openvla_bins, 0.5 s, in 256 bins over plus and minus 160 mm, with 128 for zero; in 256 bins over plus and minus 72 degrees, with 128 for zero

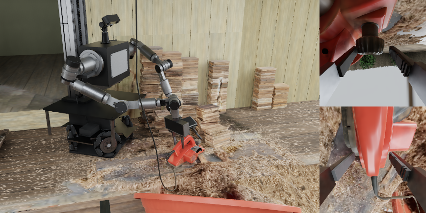R 115 228 1768, 13 88 45, 66 26 -70, 60. L 240 212 1889, 57 66 -48, 77 -23 59, 54. Camera 951, 0 -94 -34

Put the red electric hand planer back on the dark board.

129 135 128 128 127 128 106 127 134 128 126 127 129 107
